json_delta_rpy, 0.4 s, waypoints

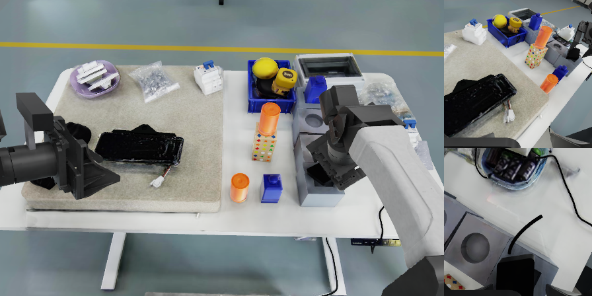R 425 -232 113, 30 -35 -89, -86 -51 -9, 70. L 350 234 218, 56 -68 -48, -66 -71 24, 74. Camera 89 -2 687, 57 2 -82, 5 -100 0

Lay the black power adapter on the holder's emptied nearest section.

{"right": {"position": {"x": -9.5, "y": 12.8, "z": 72.9}, "rotation": {"roll": -0.3, "pitch": -2.9, "yaw": 0.3}, "grip": 1.00}, "left": {"position": {"x": -0.2, "y": -0.1, "z": 0.2}}}
